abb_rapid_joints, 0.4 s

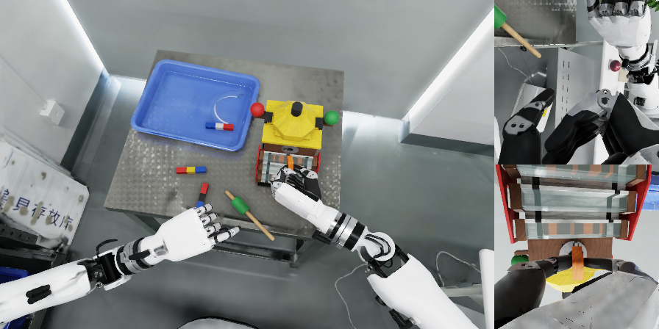R joints -60 -50 70 -99 114 6 -21, 523 -80 137, 93 28 -22, -29 96 0, 10, tips -5 122 207, -5 149 201, -15 117 145, -33 120 143, -51 125 142. L joints -28 50 -51 -126 -57 5 21, 349 16 162, 11 -84 -53, 5 -53 84, 43, tips 86 94 178, 88 165 183, 74 120 126, 90 120 117, 107 125 111. Camera 220 -48 799, 40 9 -91, 21 -98 0
T_ROB_R: MoveAbsJ [-59.9,-50.0,69.7,-99.0,114.2,6.4,-20.5], vmax, fine, tool0;
T_ROB_R: g_MoveTo 10.3;
T_ROB_R: Set_thumb [-4.6,122.0,207.3];
T_ROB_R: Set_index [-5.2,149.4,201.3];
T_ROB_R: Set_middle [-15.4,116.8,145.3];
T_ROB_R: Set_ring [-33.1,120.0,143.2];
T_ROB_R: Set_little [-50.7,124.7,142.5];
T_ROB_L: MoveAbsJ [-27.6,50.3,-50.7,-126.3,-57.3,5.0,21.2], vmax, fine, tool0;
T_ROB_L: g_MoveTo 42.9;
T_ROB_L: Set_thumb [86.4,93.5,177.6];
T_ROB_L: Set_index [88.4,165.3,182.9];
T_ROB_L: Set_middle [74.2,119.9,126.0];
T_ROB_L: Set_ring [89.7,120.5,117.1];
T_ROB_L: Set_little [107.4,124.6,110.7];

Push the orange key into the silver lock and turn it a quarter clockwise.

T_ROB_R: MoveAbsJ [-60.5,-49.3,69.6,-97.8,113.9,6.0,-21.3], vmax, fine, tool0;
T_ROB_R: g_MoveTo 0.0;
T_ROB_R: Set_thumb [-4.6,121.3,207.6];
T_ROB_R: Set_index [-5.2,149.3,201.3];
T_ROB_L: g_MoveTo 46.9;
T_ROB_L: Set_thumb [86.4,93.8,177.5];
T_ROB_L: Set_index [88.3,164.9,182.8];
